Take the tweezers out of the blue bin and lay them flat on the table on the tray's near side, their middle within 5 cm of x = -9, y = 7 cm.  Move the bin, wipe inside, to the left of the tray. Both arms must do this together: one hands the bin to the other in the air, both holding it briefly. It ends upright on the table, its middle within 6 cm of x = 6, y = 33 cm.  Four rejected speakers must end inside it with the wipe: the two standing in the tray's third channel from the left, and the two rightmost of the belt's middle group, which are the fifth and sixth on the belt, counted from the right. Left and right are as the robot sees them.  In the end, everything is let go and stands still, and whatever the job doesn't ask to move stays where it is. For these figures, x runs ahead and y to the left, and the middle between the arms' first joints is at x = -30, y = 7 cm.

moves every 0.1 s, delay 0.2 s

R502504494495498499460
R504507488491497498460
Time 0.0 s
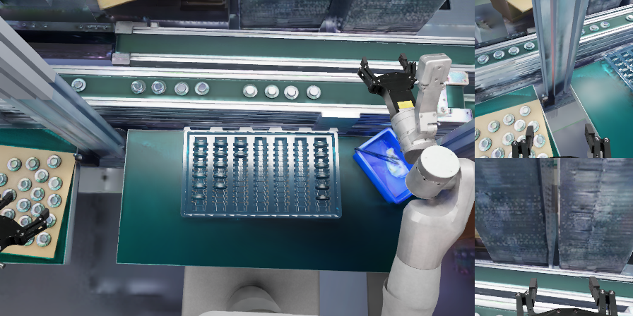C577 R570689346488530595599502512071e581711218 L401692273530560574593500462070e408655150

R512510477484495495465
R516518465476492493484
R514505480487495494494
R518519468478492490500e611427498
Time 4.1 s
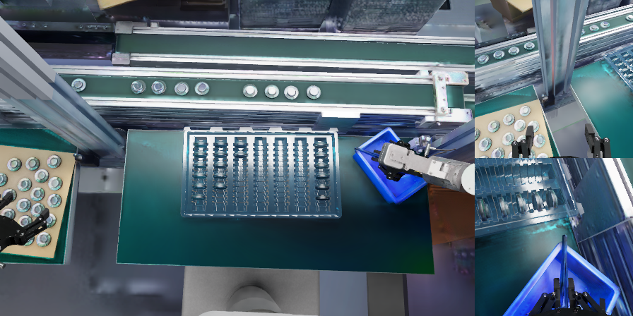C577 R578734307450578538528473592010e638656211 L401692273530560574593500462070e408655150

R496468488
R482471479498498497490
R471477472495498494490
R458486465491496492490
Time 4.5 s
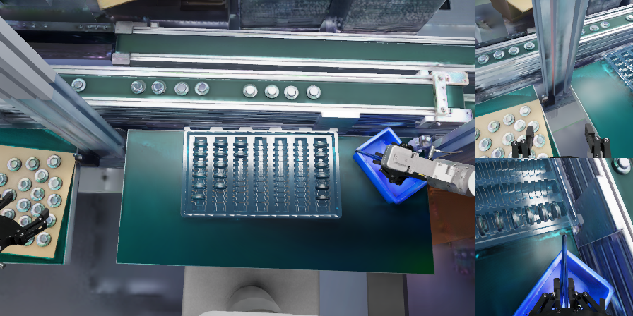C577 R575725301452580536528475593010e638652210 L401692273530560574593500462070e408655150

R453493463489494491490
R446495463489493491490
R445497463488494491490
R442498464490493493490
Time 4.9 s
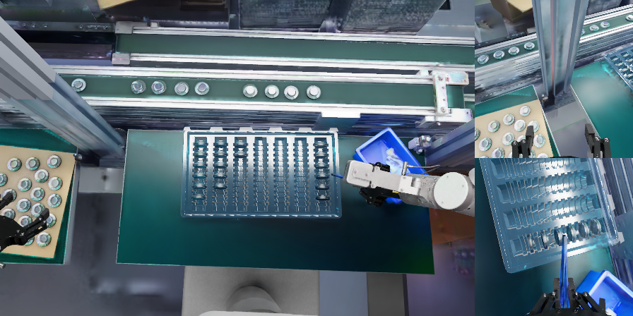C577 R559723285464591519521488597010e636656217 L401692273530560574593500462070e408655150

R443500466492492493490
R444506466495492494490
R450508472500493493490e466441576
R452515471502494491490e452450576
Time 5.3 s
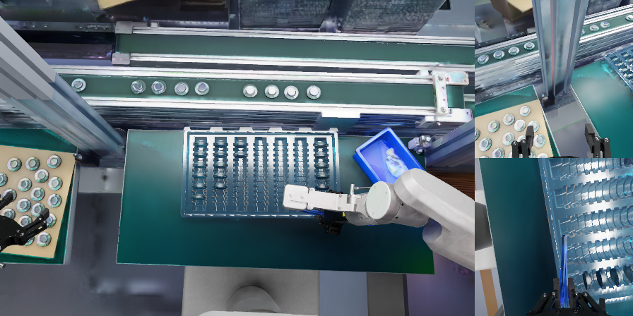C577 R537725269469595502511502599010e627661237 L401692273530560574593500462070e408655150

R449523464502493489490e438469576
R456531467502494490490e436486564
R462537472501494491490e437499552
R476535482501495494490e453502534
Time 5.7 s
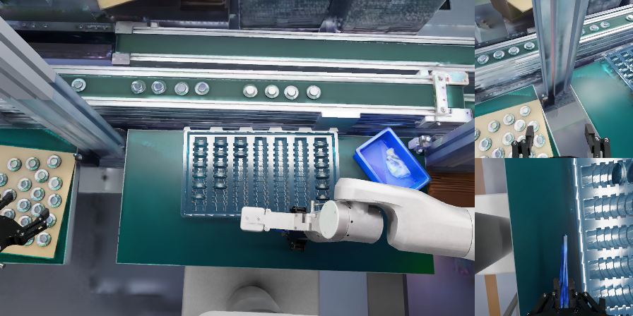C577 R520730261474596501507501600010e615653255 L401692273530560574593500462070e408655150

R487525493500497498490
R497514502
R499508501
R499504500500500500514e494487506
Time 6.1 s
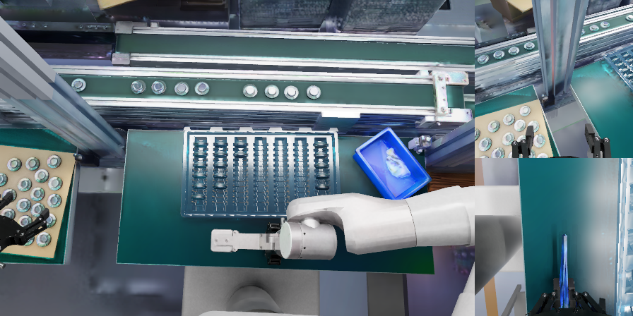C577 R514741256479598501503500600010e602653265 L401692273530560574593500462070e408655150

R499501500500500500510e494486506
R501499504501500500507
R500499502
hold
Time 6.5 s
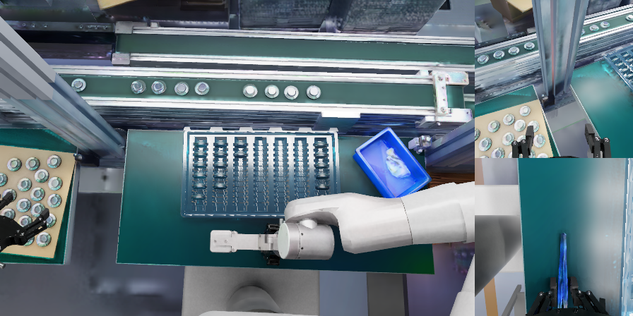C577 R514742256479598501502500600019e600651267 L401692273530560574593500462070e408655150

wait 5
R501494500
R501488500
R509474503501500500510e507469498
R518464506501500500510e515456493
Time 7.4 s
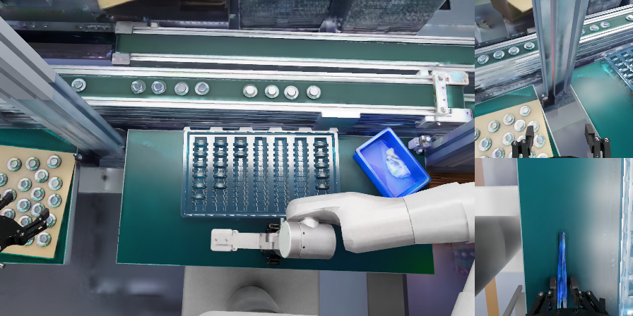C577 R514739256479598500503501600019e603647265 L401692273530560574593500462070e408655150

R533464515502500499507
R544468519
R554478522
R559485524e543468448
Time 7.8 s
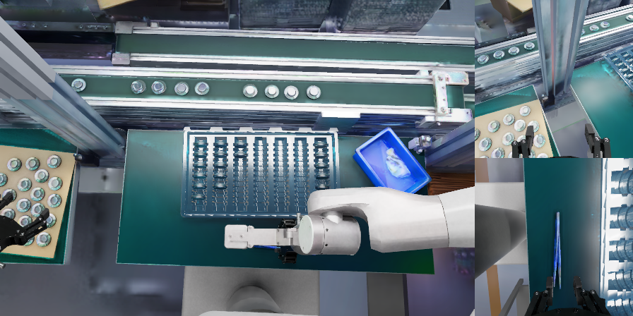C577 R525726259479598499502501600029e612634258 L401692273530560574593500462070e408655150

R561488524e538474444
R562487526
R561489525502502500500
R560489525502501500500
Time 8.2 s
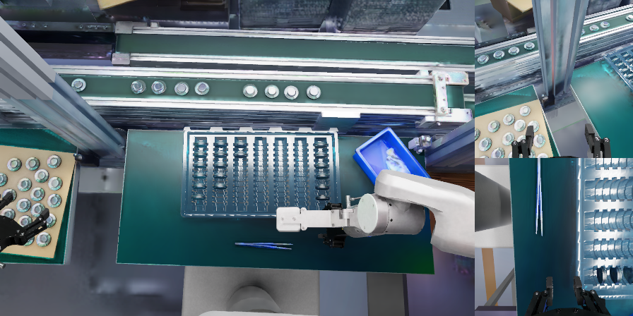C577 R550722267480598499501501600029e627626238 L401692273530560574593500462070e408655150

R556491523503494499500e520519458
R552493522504488498500e515523467
R547499516503482497500
R545502516504476495500
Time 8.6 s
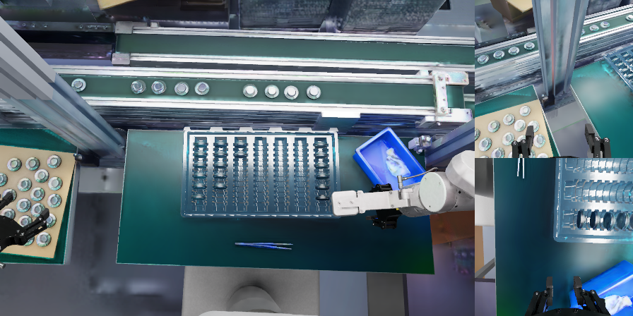C577 R573718275482598500489498599029e636628222 L401692273530560574593500462070e408655150

R541502514504474495500
R539502513503475495500e503511493
R529501510502483496500e503511495
R518504504501491498500
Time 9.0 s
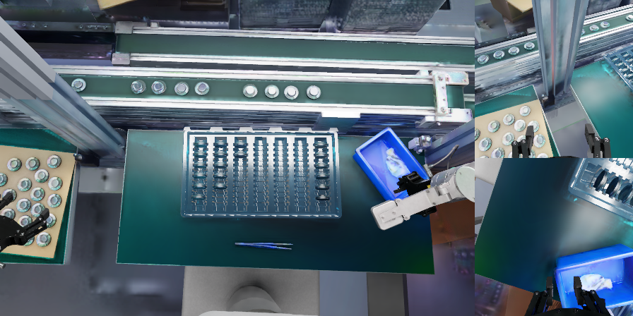C577 R590718282489599501450494587029e637631217 L401692273530560574593500462070e408655150

R509503501501495499500
R503501500
hold
hold
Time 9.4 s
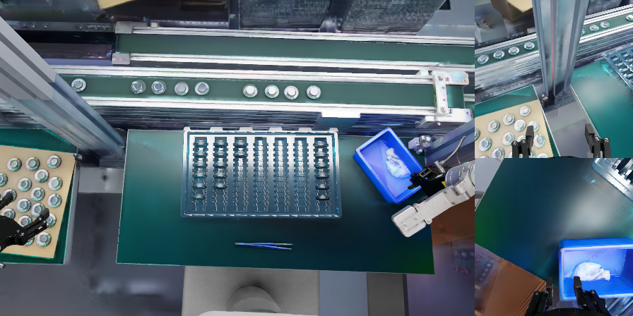C577 R594719283491600501443494582029e638634216 L401692273530560574593500462070e408655150

hold
R500509501
R500518501
R501529499
R500535499
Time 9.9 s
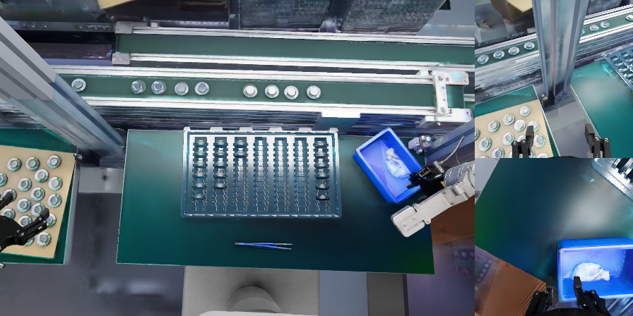C577 R594722284490599502443493582029e638634217 L401692273530560574593500462070e408655150

R500527498
R501517497
R501508499499500499471e500506504
R501503499499500499471e500506502
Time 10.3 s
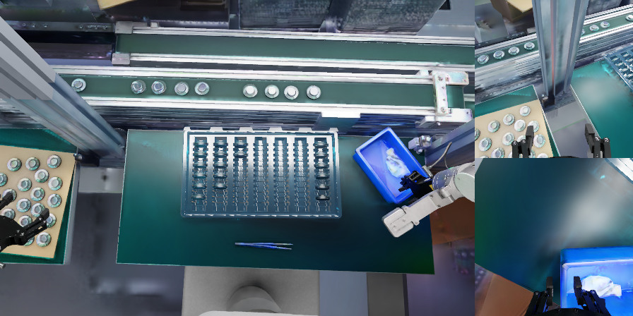C577 R594732284490600502443493582029e637634220 L401692273530560574593500462070e408655150

R500502499499500500482
R501502499499500499494
R502502499499500499494
R501502499499500500494
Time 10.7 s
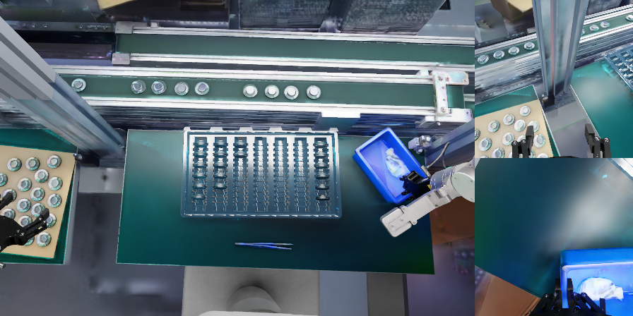C577 R594733284491600501443494582006e637635221 L401692273530560574593500462070e408655150

R501502499
R501502499
R501502499
R501502499
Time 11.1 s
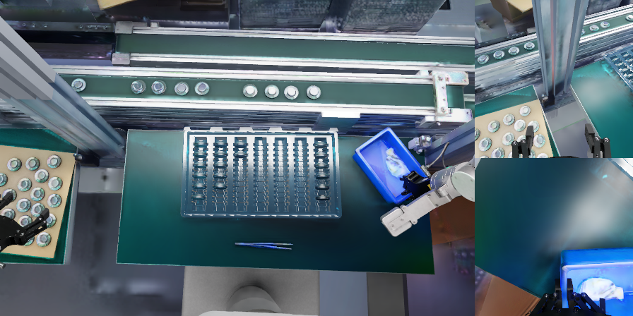C577 R594733284491600501443494582006e637635221 L401692273530560574593500462070e408655150

R501502499
R501502499
R501502499
R501502499
R501502499
R501502499
R501502499
R501502499
R501502499
R502496498 L508503502501501499460
R502489498 L516507505503502499460
R500476498 L533514509505504497473e508530501
R499465498 L545520512507505495491e511538502
R490466498502502500494 L555520517510506493500
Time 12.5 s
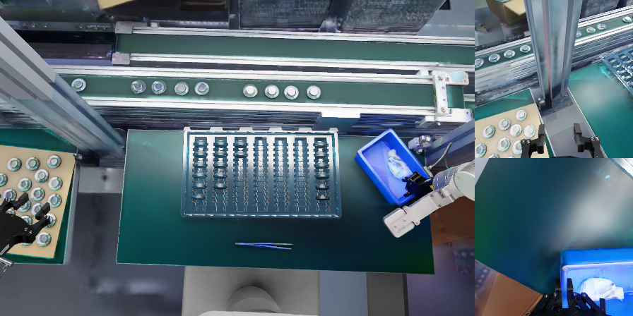C577 R595728282491600499443496582007e638635219 L407696275532558575592501460033e409659150

R481470498502503500494 L558523516510507493500
R465482496501505500494 L560524515509507493500
R454491496501508500494 L560524515508507493500
R445498494500508500494 L561524516509508493500
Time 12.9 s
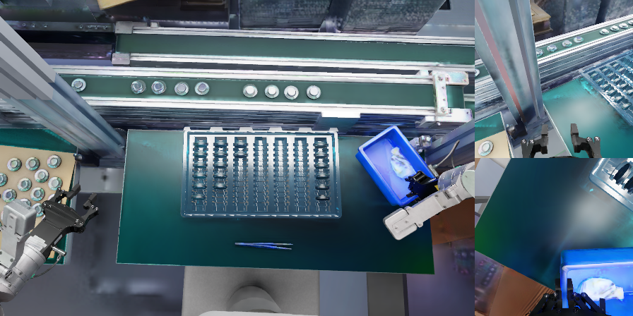C577 R587717281491600501449495586007e637634219 L429705282543544579588500452031e411670152

R443501494500509500494 L561524516509508494500
R443502493500509499494 L557520516505508496500
R443502492500508499494 L555514518502509498500
R442503492499508499494 L549501522495511506500
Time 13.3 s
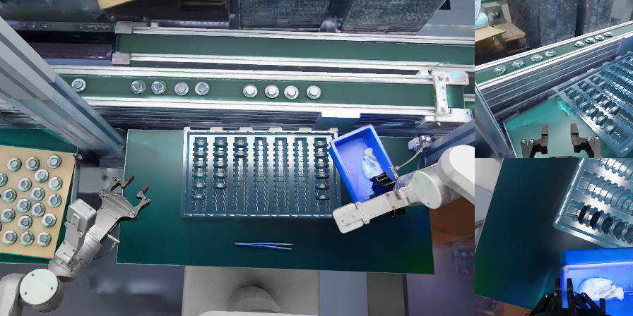C577 R565717279491600503465494593006e631630233 L453715289553532578583500444031e407679162

R442503492499509499494 L544491525489513512500
R441503492500508500494 L542475528487515517500
R441504492499508500494 L538471530484516520500
R441504491499509500494 L534468530487518521500
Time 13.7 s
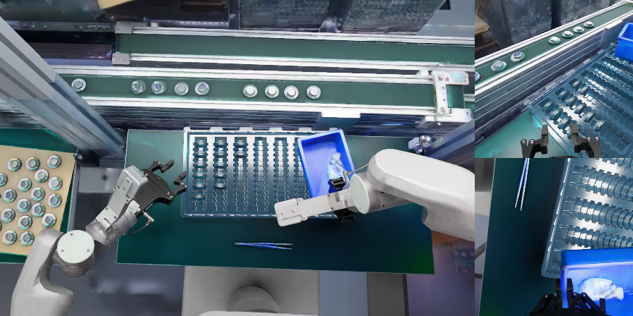C577 R542717277492600505480493598006e619630251 L471716297559553561572498431031e398685186

R439504491499509501494 L532472530485519524500e501468636
R443501497502511498494e430463533 L532474525486522527500e503426635
R440501498502512497494e426474530 L528476522486526532500e511391632
R449501498502510497494e435478522 L523480520486529538500e527364627
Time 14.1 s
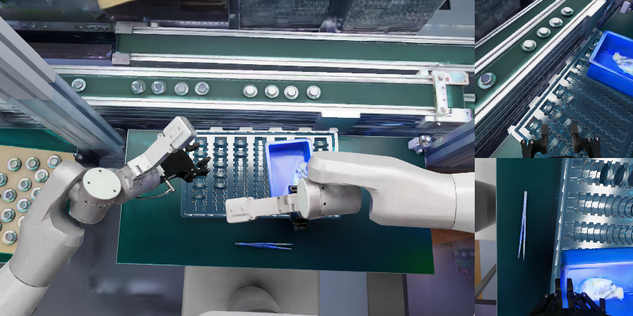C577 R522718273490599503493496600007e602629264 L484709303559570539557498418031e394681222

R459501498502507497494e445479514 L518483521487531544500e549354620
R479500500502502498494e467480504 L523485522488531548500e577350614
R495500502 L526486526491531552500e606346602
L531487529496529552500e630354581
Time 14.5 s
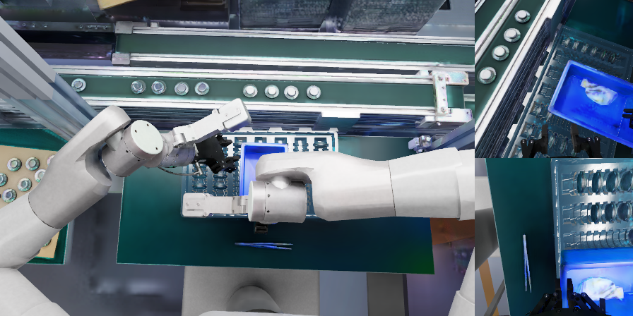C577 R507718272493600505503495600007e584622270 L500708301554584511530493405031e405660252

Re491481495 L536487532500525549500e648372552
Re488476494 L528486530504517537500e625410520
R501498503 L523489522505510522500e588451500
L511496511503504508500
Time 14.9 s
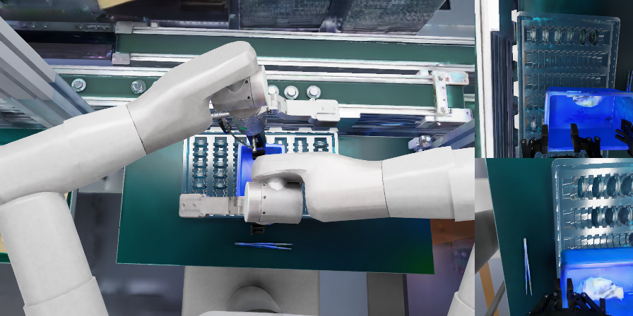C577 R507718273493600506503494600007e581617270 L515706306507599492500492400031e437629273

Re494489496 L501500504
Re494489496
hold
hold
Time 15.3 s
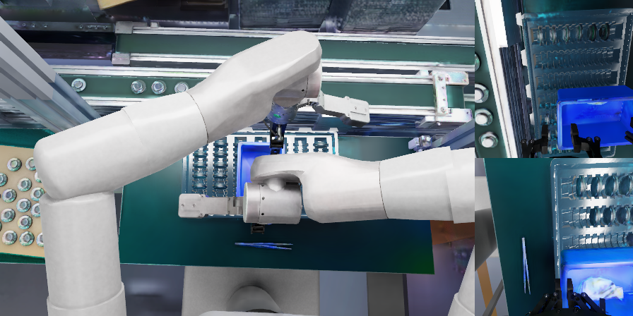C577 R507718273494600506502494600007e580614269 L518705309500600495497495400031e453620274

hold
hold
hold
hold
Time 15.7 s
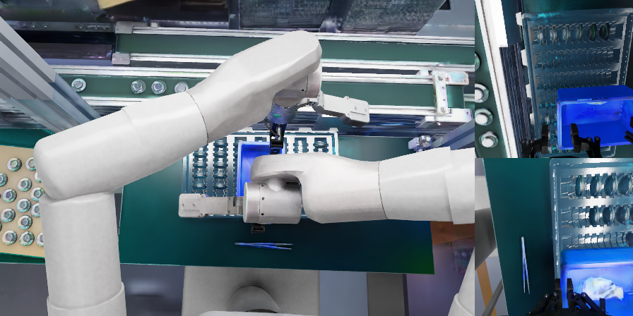C577 R507718273494600506502494600007e579613268 L518705309500600495497495400031e453620274

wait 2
L501508499
L502516499
L502526497
L503531496e505513504
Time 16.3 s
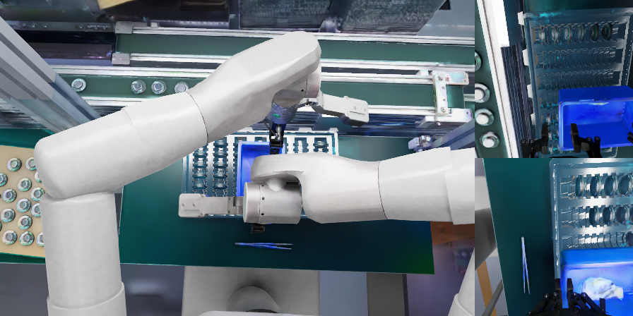C577 R507718272493600506503494600007e579613268 L518708310500600495497495400031e454622274

L502524495e505507502
L499515498
L500507498500501501470
L501503498500501500470
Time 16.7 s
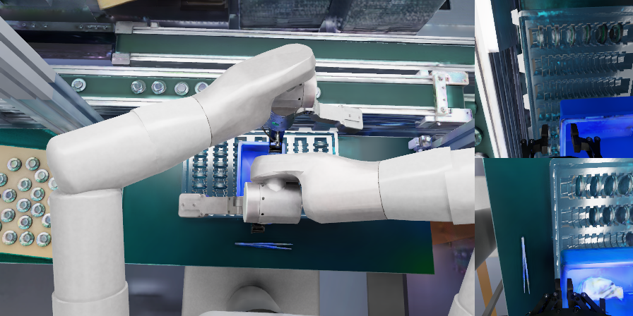C577 R507718272493600506503494600007e579613268 L518717309500600495497495400031e454625275

L501501499500500500483
R500501498
R500501498
R500501498
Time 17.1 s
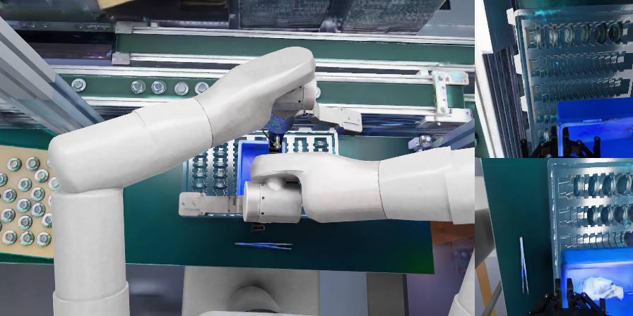C577 R507718273494600506503494600007e579613268 L518718308500600494497494400006e455626275

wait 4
R500500499500500500524
R500500499500500500524
R500500499500500500518
R500499503 L501500496
R500499503 L501501496
R500499503 L501501497
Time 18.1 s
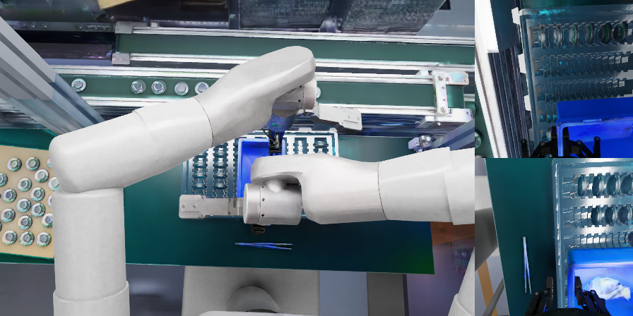C577 R507718272493600505502495600029e579613268 L518717309500600496497496400006e455626275

R500499502 L500500498
R501494501
R501489501
R508480499e505474486 L491500500
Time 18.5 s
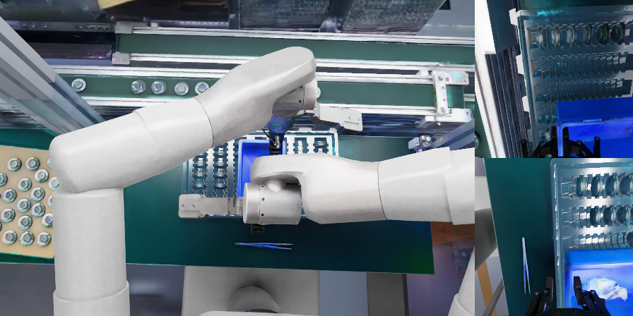C577 R507718272494600506502494600029e579611267 L519717309500600495497495400006e454626275

R515473498e512466479 L483500500
R531474503501502503500 L464499501
R542479504501503505500 L450499501
R553488504500505510500e572498461 L441499502e454487488
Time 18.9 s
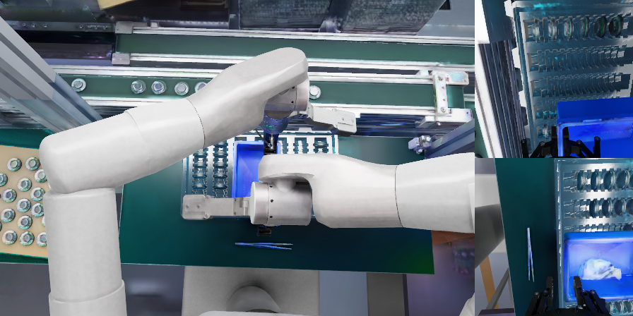C577 R513709271492600505502495600029e587605260 L512718308500600494496494400006e447625274

R557493505500506514500e582510449 L439499501e454487485
R560497506499509516500 L437499500
R557499507499510518500 L438499499
R553500506499509518500e568559424 L439499499
